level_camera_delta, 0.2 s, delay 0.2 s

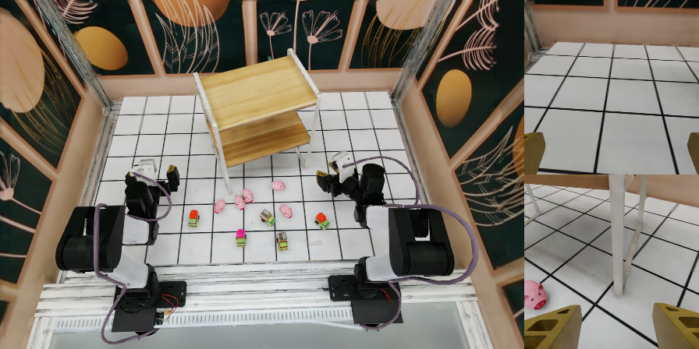R 198 861 527, -56 33 76, 81 0 59, 46. L -340 861 528, -9 23 97, 100 -2 9, 93. Camera 967, 0 86 51, 100 0 0

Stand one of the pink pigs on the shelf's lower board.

R432512491497460496499
